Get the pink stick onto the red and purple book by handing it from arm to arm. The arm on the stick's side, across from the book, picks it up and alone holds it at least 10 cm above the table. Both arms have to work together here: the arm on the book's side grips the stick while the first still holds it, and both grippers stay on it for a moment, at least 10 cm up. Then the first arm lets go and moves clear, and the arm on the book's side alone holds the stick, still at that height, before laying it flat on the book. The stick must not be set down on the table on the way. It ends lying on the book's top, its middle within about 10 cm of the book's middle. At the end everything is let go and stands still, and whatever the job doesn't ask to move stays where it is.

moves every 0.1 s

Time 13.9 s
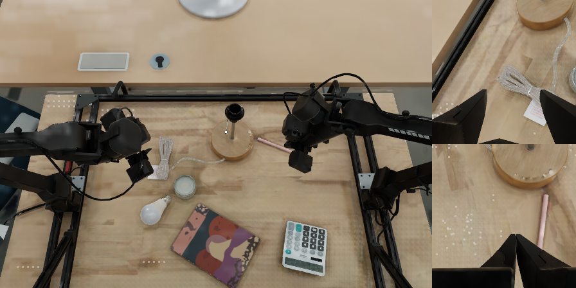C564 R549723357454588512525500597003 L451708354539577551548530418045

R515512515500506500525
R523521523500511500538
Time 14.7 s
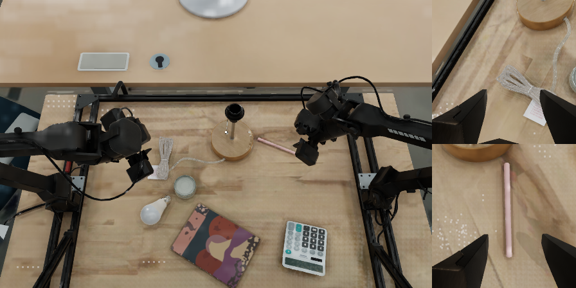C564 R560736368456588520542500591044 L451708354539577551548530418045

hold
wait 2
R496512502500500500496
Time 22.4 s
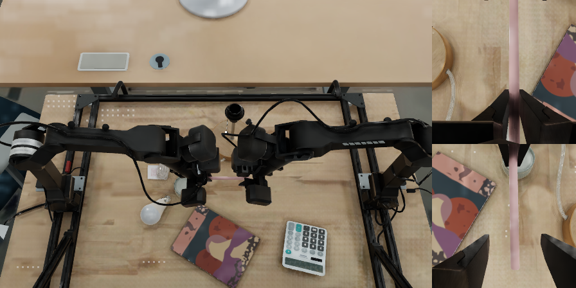C564 R516713330453588500500500600043 L494719331548588500500500400007

R535475499
R547478499
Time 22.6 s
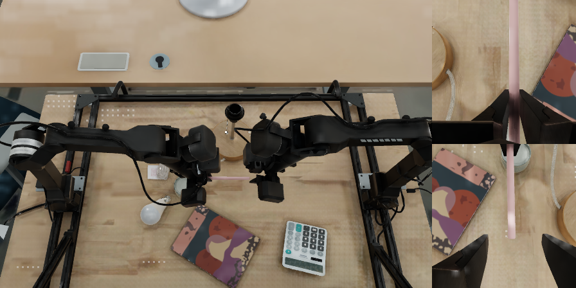C564 R524708330452588500500500600044 L494719331548588500500500400007

R554481499
R550486500
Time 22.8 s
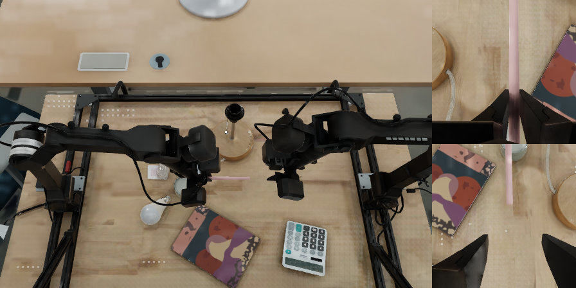C564 R534704331452588501500499600044 L494718331548588500500500400007

R544491499
R533495499
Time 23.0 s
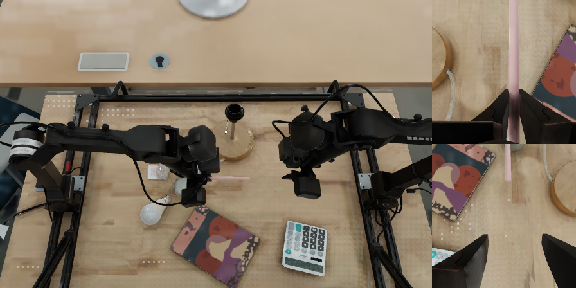C564 R541702331452588501500499600044 L494718331548588500500500400007

R525497499
R513499499
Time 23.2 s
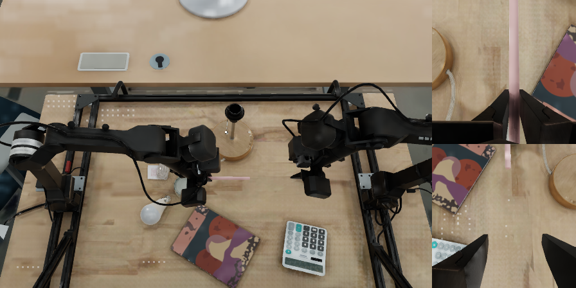C564 R547701331452588501500500600044 L494718331548588500500500400007

R504500499
hold
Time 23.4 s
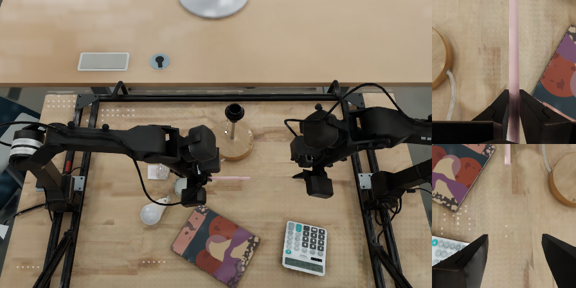C564 R547701331452588501500500600044 L494718331548588500500500400007

hold
L498505490501501501493
L496510480500503501493
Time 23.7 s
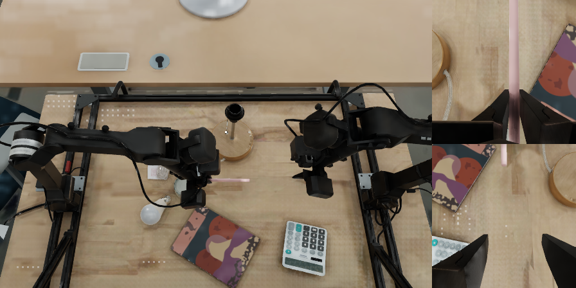C564 R547701331452588501500500600044 L494719330548588500499500400007

L494513464500506500493
L492513455500508500493
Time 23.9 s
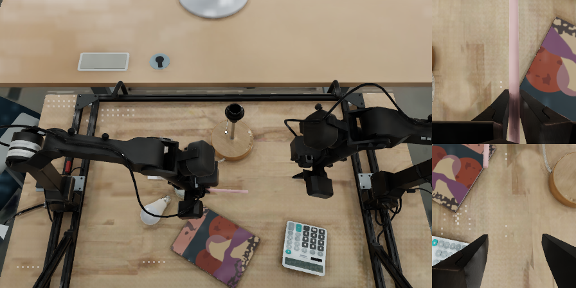C564 R547701331452588500500500600044 L493721324547588498495500400007

L490519445500510500493
L490526444501511501493
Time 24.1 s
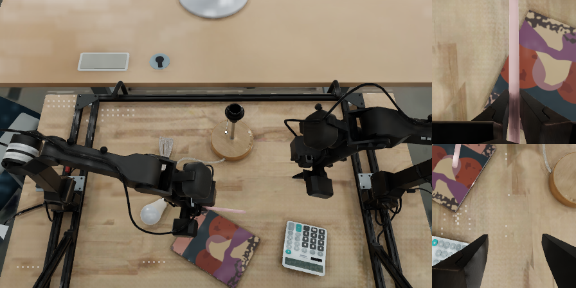C564 R547701331452588500500500600044 L492724312547588495488500401007

L491532454501509501493
L493536466500506500493
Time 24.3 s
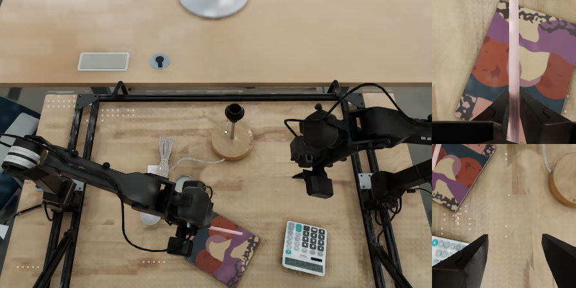C564 R547701331452588500500500600044 L489732301546588491480501402007

L496532480
L497525486500502501493
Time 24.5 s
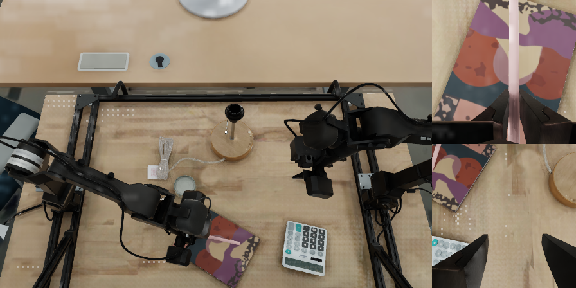C564 R547701331452588500500500600044 L489738297546588490478501402007

L499513494
L500505499
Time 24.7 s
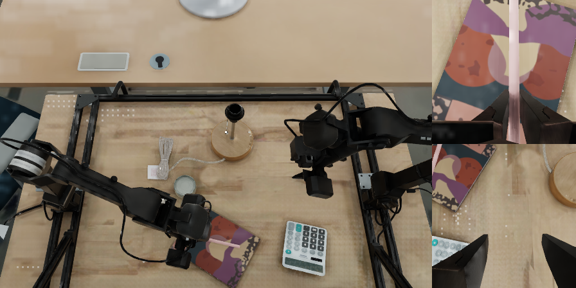C564 R547701331452588500500500600044 L489740296546588490478500402007

hold
hold
L503511501
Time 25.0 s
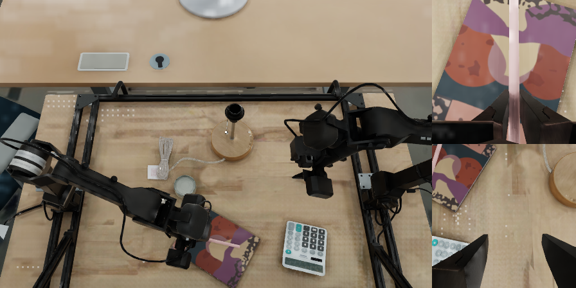C564 R547701331452588500500500600044 L489741296546588490478500402007

L506522502
L506526501
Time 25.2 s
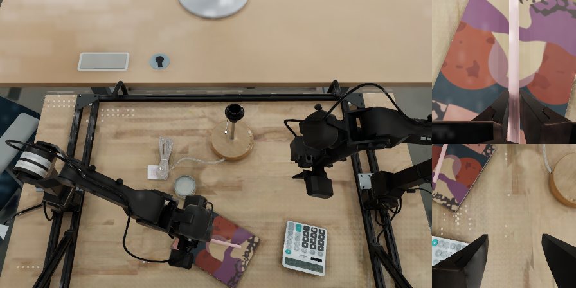C564 R547701331452588500500500600044 L490744296546588490478501402007

L503524500
L501519500
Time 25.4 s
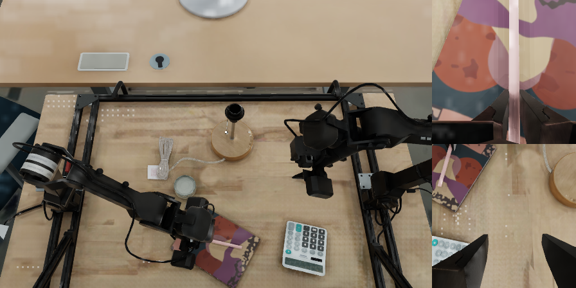C564 R547701331452588500500500600044 L491749297546588491479501402007

L500514500
L500508500
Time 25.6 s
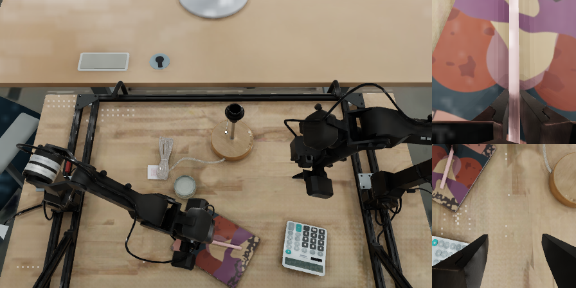C564 R547701331452588500500500600044 L491752296546588491479501402007

L500503499
hold
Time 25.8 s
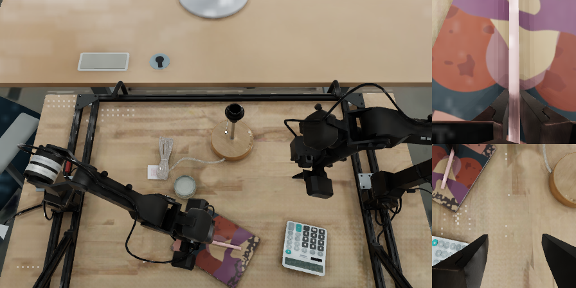C564 R547701331452588500500500600044 L491753296546588491479501402007

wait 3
L500500500500500500514
L500500501500499499513
